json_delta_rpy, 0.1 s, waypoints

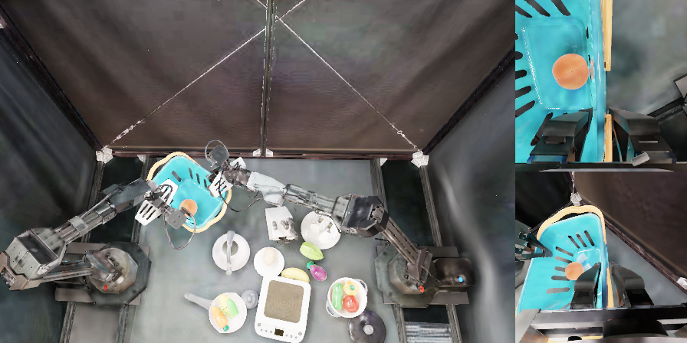R 299 177 130, 40 67 -62, 78 -60 -15, 14. L 193 321 102, 11 -6 -99, -79 60 -12, 19. Camera -213 38 1242, 43 -1 -90, 0 -100 2

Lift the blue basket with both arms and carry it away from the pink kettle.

{"right": {"position": {"x": -0.7, "y": -2.8, "z": -16.5}, "rotation": {"roll": -1.8, "pitch": 0.2, "yaw": 0.2}, "grip": 0.00}, "left": {"position": {"x": 2.4, "y": -1.2, "z": 3.7}, "rotation": {"roll": -0.7, "pitch": -0.7, "yaw": -0.1}, "grip": 0.00}}
